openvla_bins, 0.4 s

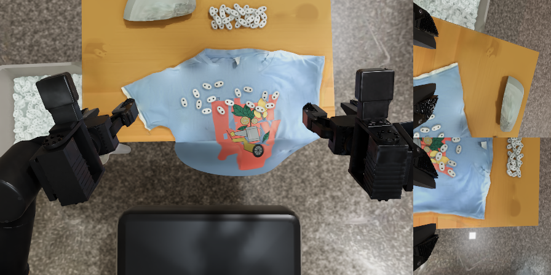R 247 -63 778, -3 -43 90, 100 -7 1, 52. L -196 -60 780, 2 -44 90, 97 -21 -12, 52. Camera 907, -1 -4 -100

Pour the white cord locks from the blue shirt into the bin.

131 116 161 81 130 135 105 138 116 160 80 134 96 106
